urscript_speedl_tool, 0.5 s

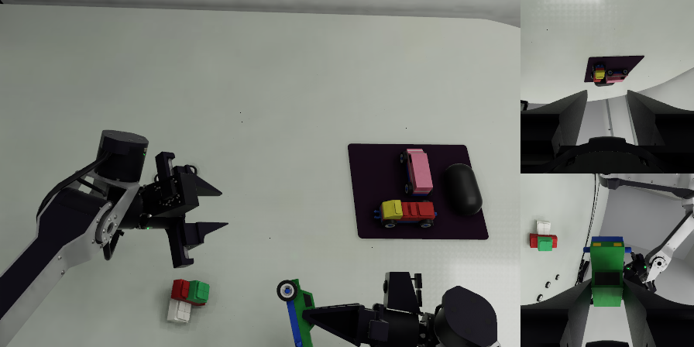R 74 673 133, -98 7 18, -12 -96 -25, 31. L -59 687 294, 71 65 26, -22 -15 96, 46. Camera 885, 1 89 46, 100 -1 0

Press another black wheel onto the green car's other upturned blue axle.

speedl(in_tool([-0.002, 0.000, -0.001, 0.00, 0.00, 0.00]), a=5) # right
rq_move(206) # right
speedl(in_tool([0.097, 0.105, 0.038, -0.18, 0.10, -0.31]), a=5) # left
rq_move(120) # left
